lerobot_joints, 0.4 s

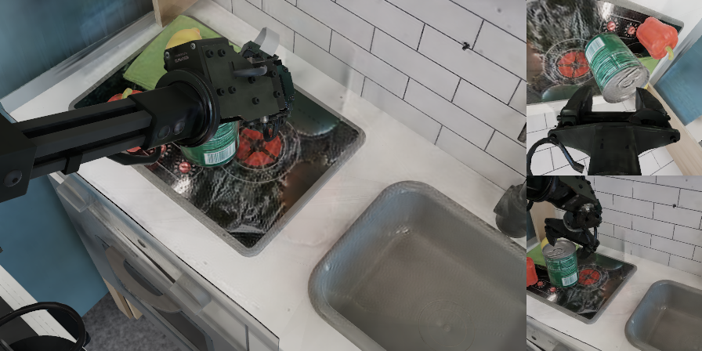R joints -2 -3 36 46 48 -48, 297 63 96, 34 52 -79, -32 85 42, 51. Camera 23 -205 578, 41 33 -85, 63 -78 0
{"j1.pos": -2.0, "j2.pos": -2.8, "j3.pos": 35.8, "j4.pos": 46.4, "j5.pos": 47.6, "j6.pos": -47.8, "grip.pos": 99}

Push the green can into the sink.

{"j1.pos": -2.1, "j2.pos": -0.7, "j3.pos": 38.2, "j4.pos": 48.6, "j5.pos": 45.8, "j6.pos": -51.1, "grip.pos": 99}
